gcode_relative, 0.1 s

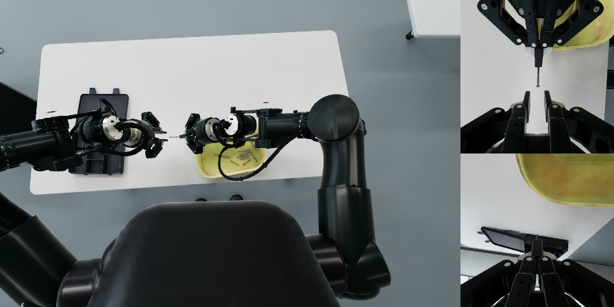R 336 88 122, 11 67 -74, -99 0 -14, 2. L 331 148 161, 14 -26 -95, -99 -2 -14, 21. Camera 135 -49 935, 16 -1 -99, -8 -100 0

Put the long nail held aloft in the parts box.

T1 G91 G1 X0.0 Y0.0 Z0.0 A0.2 B0.0 C0.1 S0.0
T2 G91 G1 X-0.2 Y-1.1 Z0.2 A0.0 B0.0 C0.0 S21.7
